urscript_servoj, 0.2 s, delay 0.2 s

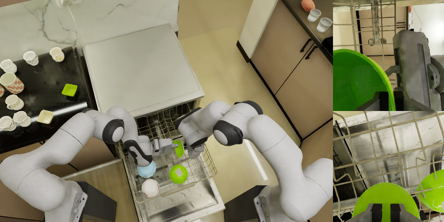R joints 40 77 8 -93 95 163 75, 341 -91 -256, -14 44 -89, -99 -14 8, 9. L joints -30 94 -14 -82 -131 109 142, 334 -32 -238, 18 -98 -9, 1 -9 100, 6. Camera -155 1 1207, 45 2 -89, 3 -100 -1
servoj([0.6998, 1.3411, 0.1415, -1.6290, 1.6630, 2.8434, 1.3140]) # right
rq_move(224) # right
servoj([-0.5262, 1.6378, -0.2510, -1.4316, -2.2796, 1.8976, 2.4722]) # left
rq_move(236) # left

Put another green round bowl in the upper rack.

servoj([0.7100, 1.3413, 0.1404, -1.6213, 1.6429, 2.8444, 1.3445]) # right
rq_move(215) # right
servoj([-0.5580, 1.6377, -0.2309, -1.4281, -2.3040, 1.9006, 2.4594]) # left
rq_move(126) # left
